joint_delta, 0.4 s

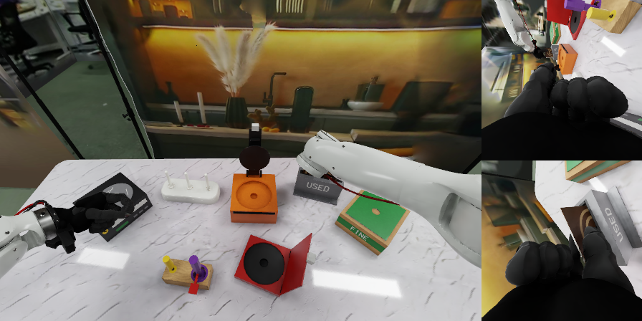R joints -20 -53 0 -72 -60 19 52, 598 -322 138, -9 -24 -97, -94 34 0, 17, tips 3 -132 190, 6 -170 191, 10 -130 121, 20 -128 110, 29 -125 98. L joints 109 -27 -90 -93 -43 -7 -33, 392 262 227, -14 -98 16, 70 -21 -68, 0, tips -23 156 175, -29 170 178, -16 137 116, -2 136 108, 9 134 100. Camera 74 -30 702, 71 1 -71, -1 -100 -2

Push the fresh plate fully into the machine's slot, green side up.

R512504503487502493516508t498503501i498498501 Lt500500500i500500500
